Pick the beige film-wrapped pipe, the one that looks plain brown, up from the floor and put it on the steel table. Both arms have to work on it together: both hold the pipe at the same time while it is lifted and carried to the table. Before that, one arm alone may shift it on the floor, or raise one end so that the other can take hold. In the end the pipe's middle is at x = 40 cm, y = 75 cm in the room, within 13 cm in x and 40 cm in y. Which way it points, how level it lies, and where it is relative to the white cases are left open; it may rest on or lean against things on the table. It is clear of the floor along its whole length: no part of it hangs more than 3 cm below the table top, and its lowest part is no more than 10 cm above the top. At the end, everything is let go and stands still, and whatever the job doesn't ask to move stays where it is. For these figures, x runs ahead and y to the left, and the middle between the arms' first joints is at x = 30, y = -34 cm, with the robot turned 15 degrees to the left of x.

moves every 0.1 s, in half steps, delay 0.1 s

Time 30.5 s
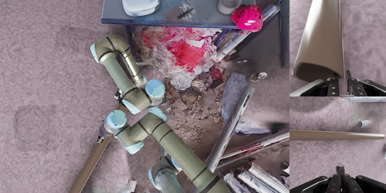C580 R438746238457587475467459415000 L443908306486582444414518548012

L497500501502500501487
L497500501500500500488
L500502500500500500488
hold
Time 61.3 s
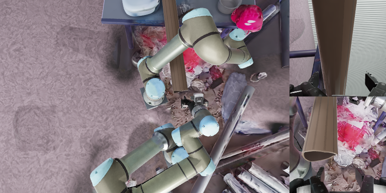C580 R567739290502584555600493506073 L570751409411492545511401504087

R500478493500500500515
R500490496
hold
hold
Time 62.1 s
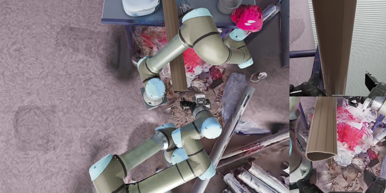C580 R567736289502584555600493506088 L570751409411492545511401504087

hold
hold
hold
hold
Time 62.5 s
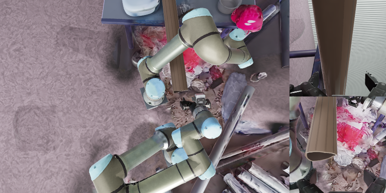C580 R567736289502584555600493506088 L570751409411492545511401504087

hold
hold
hold
hold
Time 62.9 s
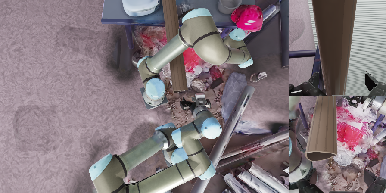C580 R567736289502584555600493506088 L570751409411492545511401504087

done
